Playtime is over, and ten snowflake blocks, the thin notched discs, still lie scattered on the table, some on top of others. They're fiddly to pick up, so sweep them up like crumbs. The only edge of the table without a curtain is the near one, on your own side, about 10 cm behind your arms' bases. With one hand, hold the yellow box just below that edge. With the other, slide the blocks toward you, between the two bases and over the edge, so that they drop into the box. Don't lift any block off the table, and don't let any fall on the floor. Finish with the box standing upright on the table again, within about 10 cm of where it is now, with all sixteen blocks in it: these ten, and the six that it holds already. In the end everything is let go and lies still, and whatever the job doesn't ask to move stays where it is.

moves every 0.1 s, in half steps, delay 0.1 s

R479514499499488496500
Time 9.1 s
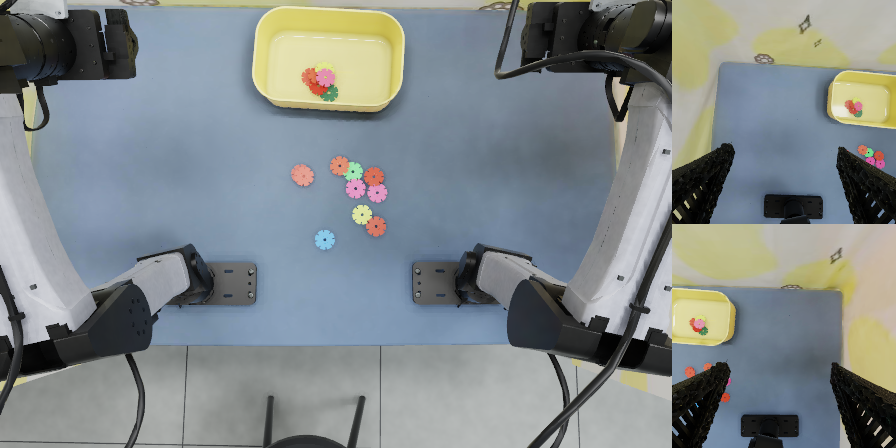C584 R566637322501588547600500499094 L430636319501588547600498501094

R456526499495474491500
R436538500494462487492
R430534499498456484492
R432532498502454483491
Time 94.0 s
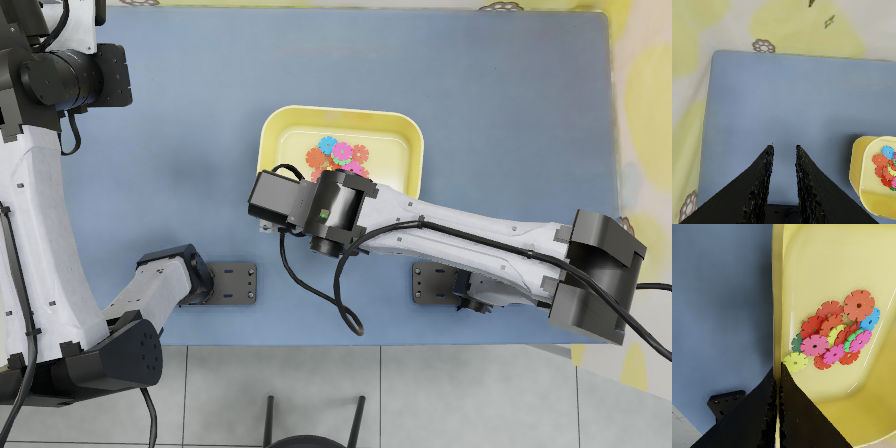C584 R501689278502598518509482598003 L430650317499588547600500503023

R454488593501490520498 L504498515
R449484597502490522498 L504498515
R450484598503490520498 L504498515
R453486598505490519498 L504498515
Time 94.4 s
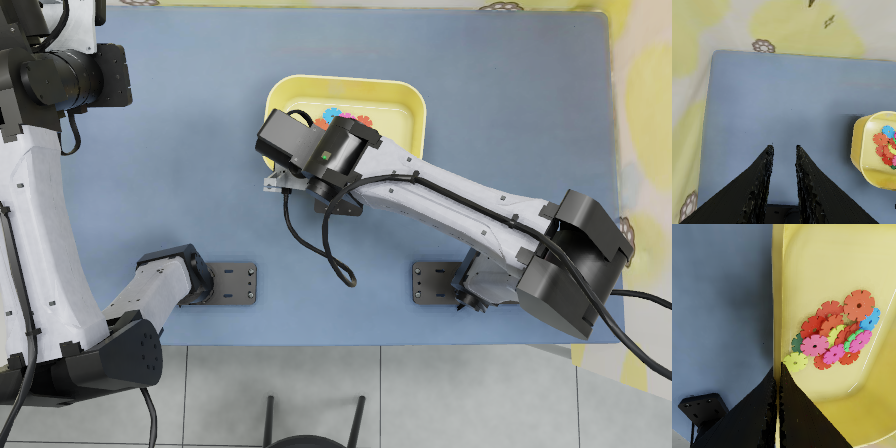C584 R502689291503599516509484598003 L430650317499588547600500503023

R454488600505490519498 L503498513
R455486602505492519498 L503498510
R455486604506492521498 L501498507
R456486606506492521498 L499498506
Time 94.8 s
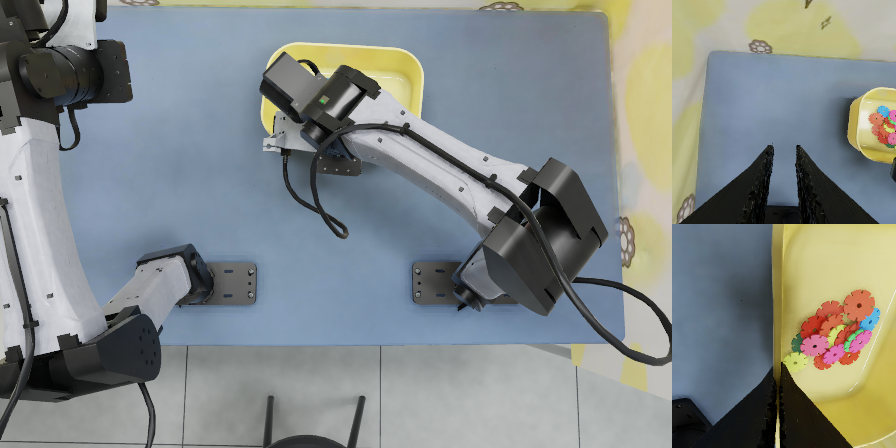C584 R502689305503599515509485598003 L430650318501589546600498502023

R458486608508492519498 L499496506
R459504593508492519498 L499498506
R461518577506494518498 L499498506
R463518550506494518498 L499498506
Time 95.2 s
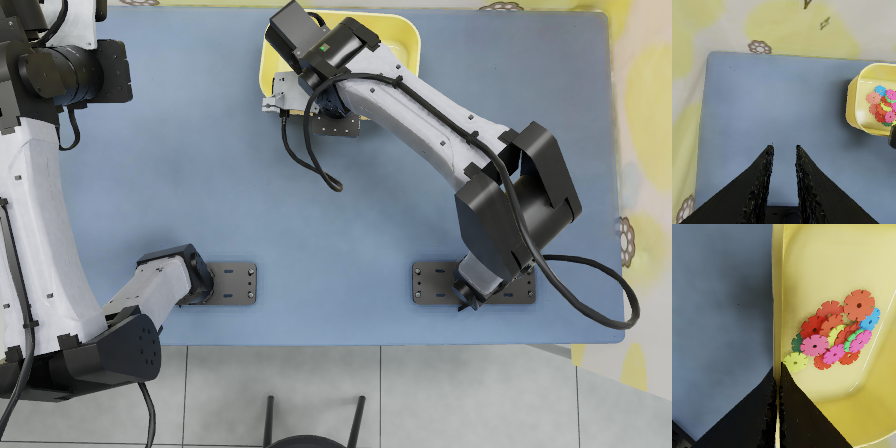C584 R501691318502599515509485598003 L430650318501588547600498501023

R460520539508494517498 L499498506
R458518534511494520498 L499498506
R461524528509496518498 L499498506
R467526523505498516498 L499498506
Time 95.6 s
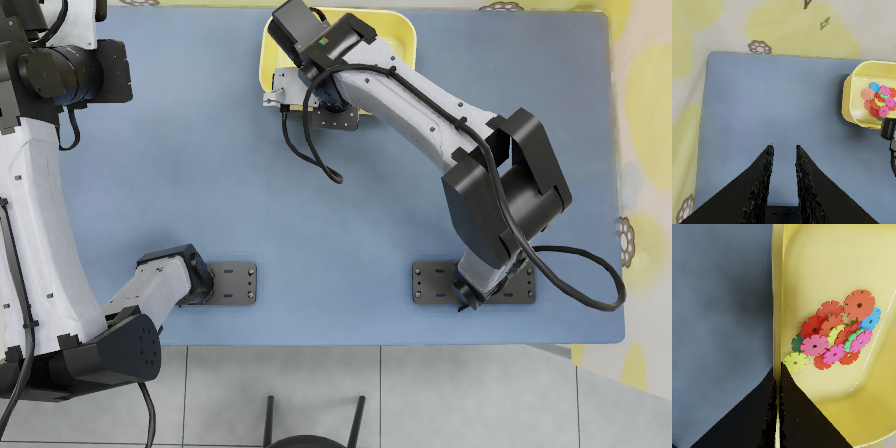C584 R500694321501599516508484598003 L430650318501588547600498501023

R471526518504498515498 L499498506
R471524518504498515498 L499498506
R471522518505498516498 L498498504
R471524518504498515498 L498498504
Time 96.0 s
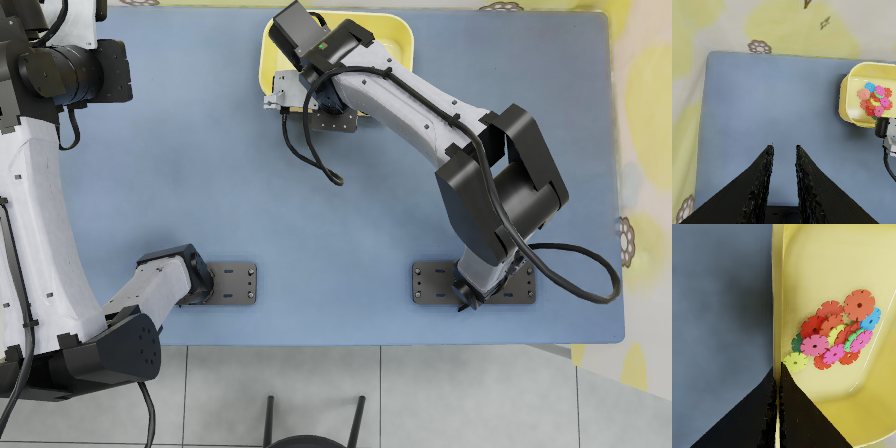C584 R500697321500599516508484598003 L430650318501589546600498501023

R471524518504498515498 L498498504
R472526517506498513498 L498496504
R476522514503498513498 L498498504
R477518513501498512498 L500498503
